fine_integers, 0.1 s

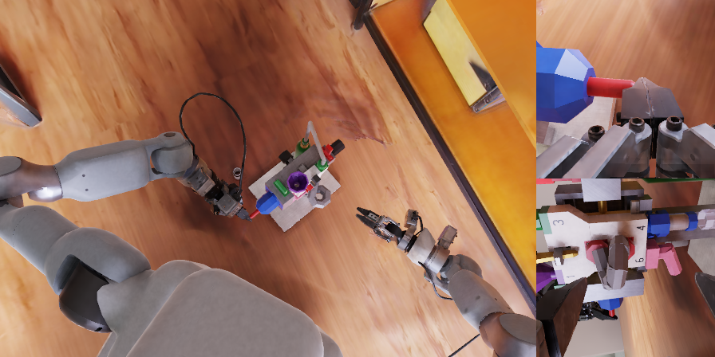R 385 -136 209, 10 98 -17, -2 -17 -99, 75. L 233 116 218, -10 -71 -70, -96 26 -13, 0. Camera 122 3 1427, 19 10 -98, 46 -89 0
38539,-13553,20950,-17423,921,-759,7458,23267,11619,21751,14577,-20150,7574,0

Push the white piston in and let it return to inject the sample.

38542,-13554,20950,-17418,903,-755,7515,24454,11303,22030,14670,-20137,7789,0
